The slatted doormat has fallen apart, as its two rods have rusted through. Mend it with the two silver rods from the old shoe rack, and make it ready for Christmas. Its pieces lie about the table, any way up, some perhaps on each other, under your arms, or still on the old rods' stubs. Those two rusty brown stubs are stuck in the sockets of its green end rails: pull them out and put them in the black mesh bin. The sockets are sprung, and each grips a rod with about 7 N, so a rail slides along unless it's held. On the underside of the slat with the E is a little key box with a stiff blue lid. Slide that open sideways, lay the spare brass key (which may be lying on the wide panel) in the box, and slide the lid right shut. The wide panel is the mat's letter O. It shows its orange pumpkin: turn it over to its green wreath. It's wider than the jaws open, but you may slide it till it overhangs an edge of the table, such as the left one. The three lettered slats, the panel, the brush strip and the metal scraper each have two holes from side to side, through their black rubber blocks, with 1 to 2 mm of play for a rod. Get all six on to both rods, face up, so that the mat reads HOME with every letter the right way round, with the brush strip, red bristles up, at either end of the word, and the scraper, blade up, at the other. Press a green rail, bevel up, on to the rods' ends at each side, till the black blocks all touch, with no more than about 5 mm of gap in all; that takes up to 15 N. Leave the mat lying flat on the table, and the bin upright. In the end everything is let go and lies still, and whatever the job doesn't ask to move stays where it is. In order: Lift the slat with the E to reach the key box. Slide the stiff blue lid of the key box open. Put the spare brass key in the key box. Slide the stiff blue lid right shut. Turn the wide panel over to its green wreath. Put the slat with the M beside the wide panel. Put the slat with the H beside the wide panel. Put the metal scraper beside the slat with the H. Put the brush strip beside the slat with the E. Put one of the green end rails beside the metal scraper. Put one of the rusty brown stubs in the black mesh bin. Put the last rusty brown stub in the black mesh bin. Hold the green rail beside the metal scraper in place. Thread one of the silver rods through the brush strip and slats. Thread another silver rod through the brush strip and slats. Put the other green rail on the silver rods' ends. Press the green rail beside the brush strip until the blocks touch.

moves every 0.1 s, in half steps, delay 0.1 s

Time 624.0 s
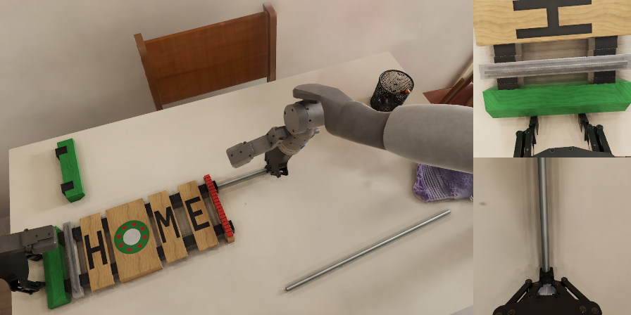C558 R519702364478597509464483592000e585597311 L394700301522597512536503407055e391604220

R468500486
R468500486
R468502486
R470502487
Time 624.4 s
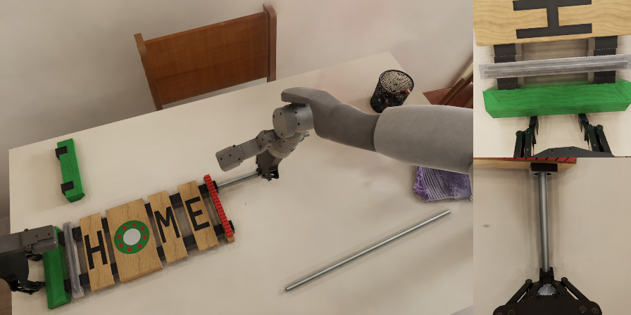C558 R513702362478597509464483592000e582597311 L394700301522597512536503407055e391604220

R479500490
R483500491
R481500491
R475500490
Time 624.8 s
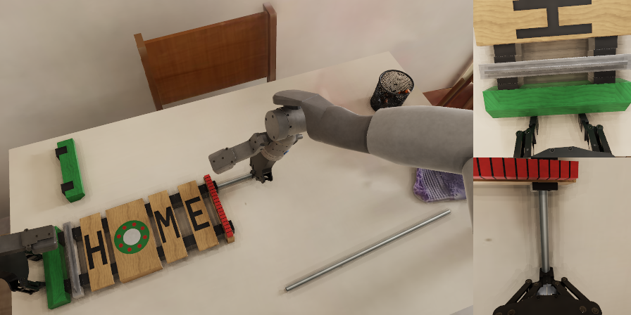C558 R509702360478597509464483592000e580598312 L394700301522597512536503407055e391604220

R477500490
R481500493
R483500493
R485500493
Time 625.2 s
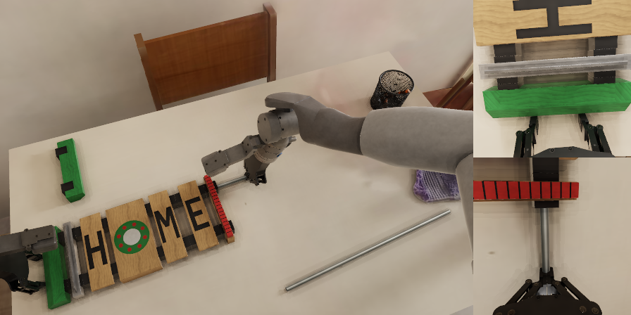C558 R506702358478597509464483592000e578598312 L394700301522597512536503407055e391604220

R487500496
R487500496
R487500496
R489500496
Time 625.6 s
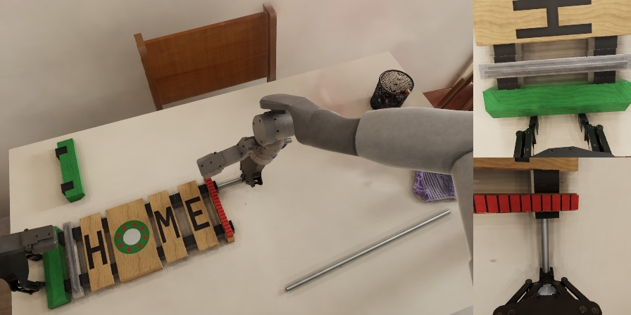C558 R503702358478597509464483592000e576598312 L394700301522597512536503407055e391604220

R489500496
R489500496
R489500496
R489500496
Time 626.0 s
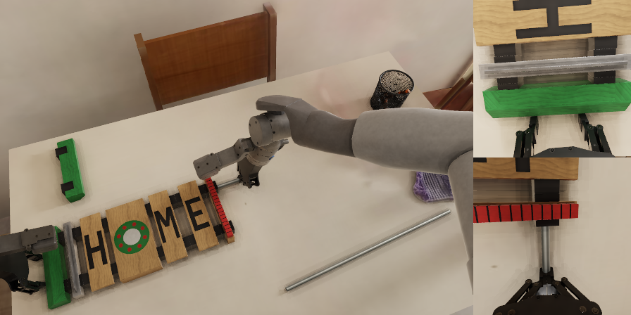C558 R502702357478597509464483592000e575598312 L394700301522597512536503407055e391604220

R489500496
R488500498
R490500498
R490500496
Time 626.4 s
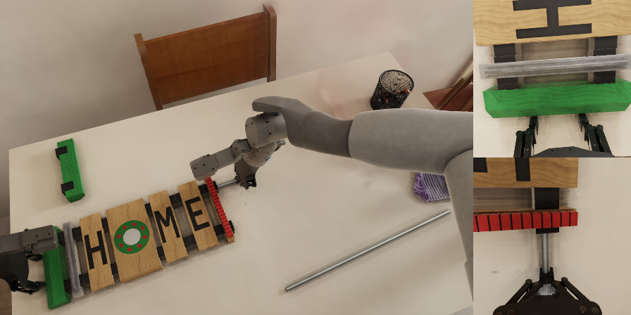C558 R500702356478597509464483592000e574599312 L394700301522597512536503407055e391604220

R492500497
R494500497
R496500499
hold
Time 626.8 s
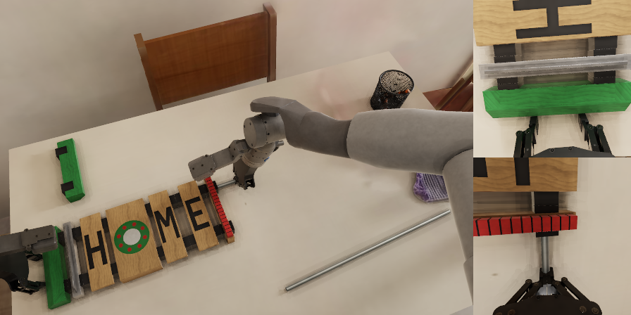C558 R499702356478597509464483592000e574599312 L394700301522597512536503407055e391604220

hold
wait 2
R504484501
R508468501
R505456505
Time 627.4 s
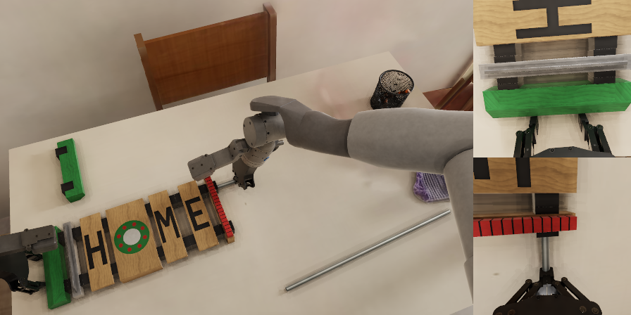C558 R499700356478597509464483592000e574598312 L394700301522597512536503407055e391604220

R502452502
R500468502
R500488502
hold
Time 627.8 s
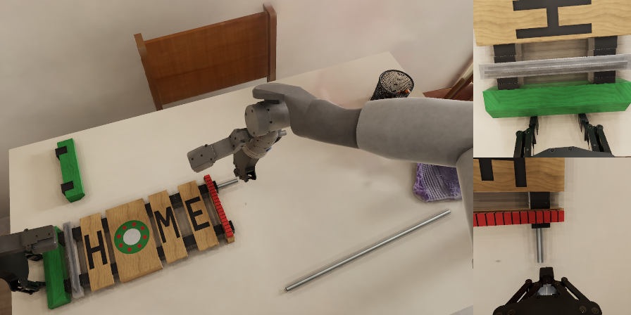C558 R500693356478597509464483592000e576594312 L394700301522597512536503407055e391604220

hold
R509500497e508500499
R529502497e525500496
R558504496496500499500e546502492
R583506492492500501500e567504485
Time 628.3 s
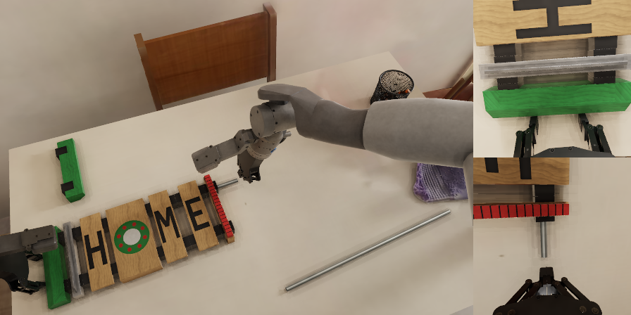C558 R504694356478597508464484592000e580594311 L394700301522597512536503407055e391604220

R602506485492500501500e585504478
R620506474492500499500e597504466
R632504464490500500500e607502454
R638502453490498500500e610502440
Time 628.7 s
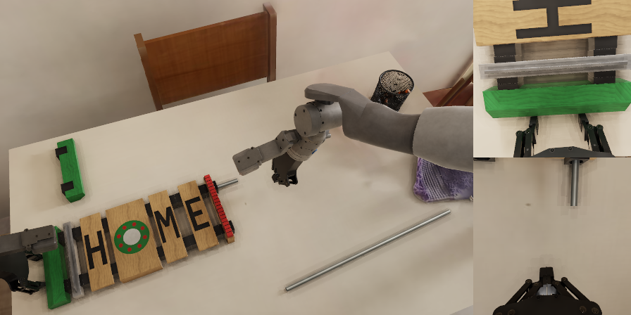C558 R526694352478597502463489592000e598594306 L394700301522597512536503407055e391604220

R641498445492498499500e610500428
R637494434494498499500e604498414
R632490429494500499500e595496407
R625488424494500497500e584496401
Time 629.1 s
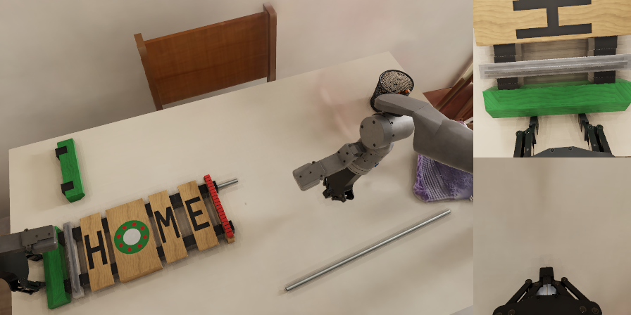C558 R555694340479598497461495592000e619594290 L394700301522597512536503407055e391604220

R613488424496498497500e570494400
R598488426496498497500e555492406
R585488433497498495500e541492416
R566488444499500496500e530494430
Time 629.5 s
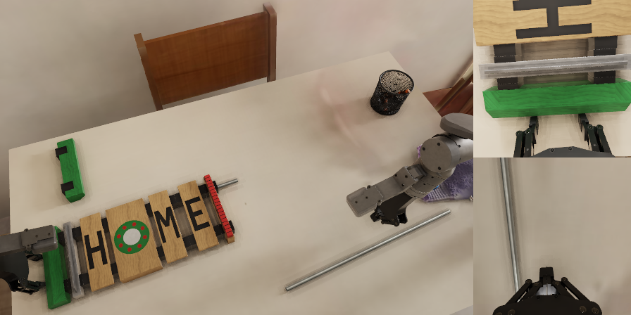C558 R578691325482598493460499592000e633593271 L394700301522597512536503407055e391604220

R548492458499500496500e519494447
R527496474e509498469
R508498491e504500489
hold
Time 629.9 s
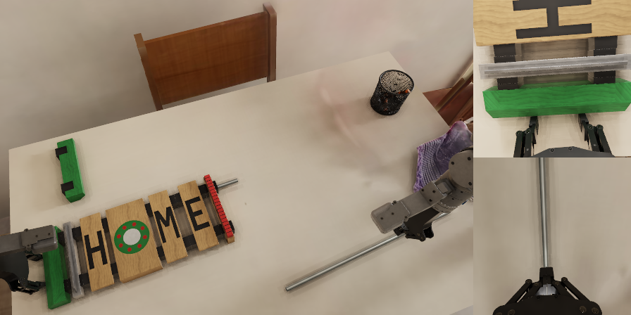C558 R586690318484598493460500592000e637592261 L394700301522597512536503407055e391604220

hold
hold
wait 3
R500510500500500500522
R500520500500500500522
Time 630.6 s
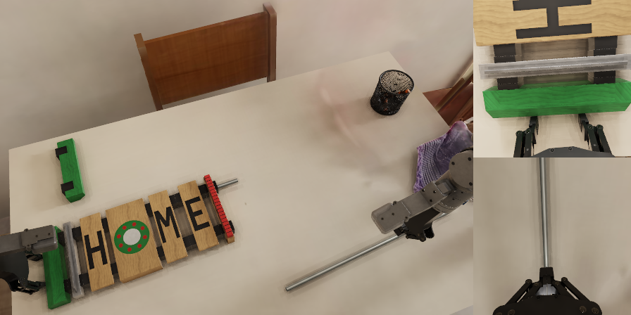C558 R586690317484598493460500591003e637592261 L394700301522597512536503407055e391604220

R500522498500498500516
R502520498
R502516500
R502514500
